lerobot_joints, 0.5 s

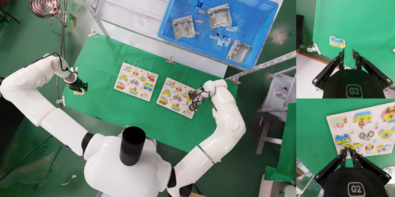R joints -55 66 59 60 -70 -69 -48, 421 -245 58, -4 -2 -100, 19 98 -2, 11. L joints 31 -23 -24 -79 67 65 -122, 188 487 55, -18 -2 -98, 55 -83 -8, 30. Camera 205 -8 1233, 9 4 -100, 37 -93 -1
{"right_j1.pos": -54.8, "right_j2.pos": 66.3, "right_j3.pos": 58.7, "right_j4.pos": 60.0, "right_j5.pos": -69.5, "right_j6.pos": -68.8, "right_j7.pos": -48.1, "right_grip.pos": 11, "left_j1.pos": 30.8, "left_j2.pos": -23.0, "left_j3.pos": -23.9, "left_j4.pos": -78.8, "left_j5.pos": 67.1, "left_j6.pos": 64.8, "left_j7.pos": -121.8, "left_grip.pos": 31}

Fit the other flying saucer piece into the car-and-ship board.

{"right_j1.pos": -59.8, "right_j2.pos": 76.3, "right_j3.pos": 61.8, "right_j4.pos": 42.9, "right_j5.pos": -67.8, "right_j6.pos": -74.5, "right_j7.pos": -69.3, "right_grip.pos": 0, "left_j1.pos": 23.4, "left_j2.pos": -12.4, "left_j3.pos": -21.7, "left_j4.pos": -73.4, "left_j5.pos": 69.5, "left_j6.pos": 68.3, "left_j7.pos": -118.4, "left_grip.pos": 31}
